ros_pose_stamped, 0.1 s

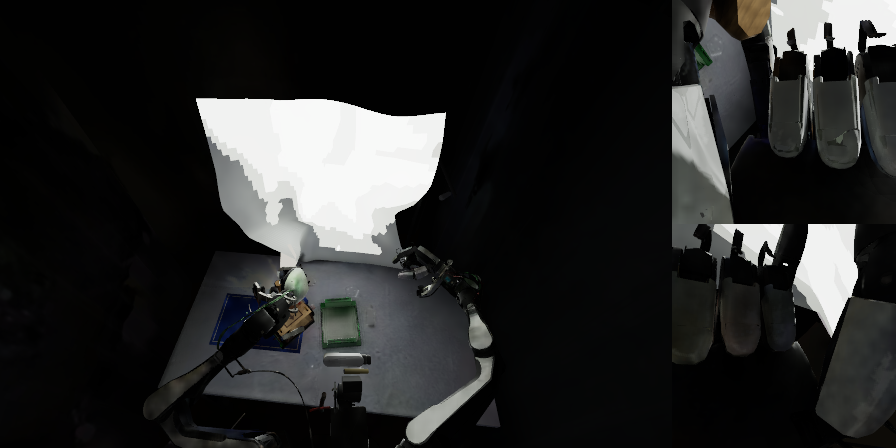R 529 -229 269, -21 91 35, -98 -22 1, 39, tips 43 105 70, 46 40 77, 26 76 6, 41 75 -7, 54 72 -21. L 441 189 321, 19 23 -95, 70 -71 -3, 18, tips 43 -93 68, 44 -48 68, 25 -71 7, 30 -78 -18, 50 -69 -22. Camera -42 23 1209, 64 -3 -77, -3 -100 1
right_pose: {position: {x: 0.5290, y: -0.2286, z: 0.2690}, orientation: {x: -0.444, y: 0.358, z: 0.643, w: 0.511}}
right_gripper: {position: 0.0394}
right_thumb: {thumb_x: 0.0428, thumb_y: 0.1047, thumb_z: 0.0705}
right_index: {index_x: 0.0464, index_y: 0.0395, index_z: 0.0768}
right_middle: {middle_x: 0.0260, middle_y: 0.0757, middle_z: 0.0065}
right_ring: {ring_x: 0.0407, ring_y: 0.0746, ring_z: -0.0075}
right_little: {little_x: 0.0543, little_y: 0.0722, little_z: -0.0213}
left_pose: {position: {x: 0.4411, y: 0.1893, z: 0.3206}, orientation: {x: -0.916, y: -0.372, z: -0.134, w: 0.072}}
left_gripper: {position: 0.0177}
left_thumb: {thumb_x: 0.0432, thumb_y: -0.0930, thumb_z: 0.0682}
left_index: {index_x: 0.0445, index_y: -0.0481, index_z: 0.0683}
left_middle: {middle_x: 0.0254, middle_y: -0.0711, middle_z: 0.0067}
left_ring: {ring_x: 0.0299, ring_y: -0.0777, ring_z: -0.0176}
left_little: {little_x: 0.0504, little_y: -0.0689, little_z: -0.0217}

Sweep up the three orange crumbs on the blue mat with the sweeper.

right_pose: {position: {x: 0.5290, y: -0.2286, z: 0.2693}, orientation: {x: -0.444, y: 0.358, z: 0.643, w: 0.511}}
right_gripper: {position: 0.0450}
right_index: {index_x: 0.0464, index_y: 0.0397, index_z: 0.0767}
left_pose: {position: {x: 0.4483, y: 0.2231, z: 0.3298}, orientation: {x: -0.894, y: -0.417, z: -0.148, w: 0.072}}
left_gripper: {position: 0.0000}
left_thumb: {thumb_x: 0.0431, thumb_y: -0.0931, thumb_z: 0.0683}
left_index: {index_x: 0.0445, index_y: -0.0480, index_z: 0.0683}
left_ring: {ring_x: 0.0300, ring_y: -0.0778, ring_z: -0.0176}
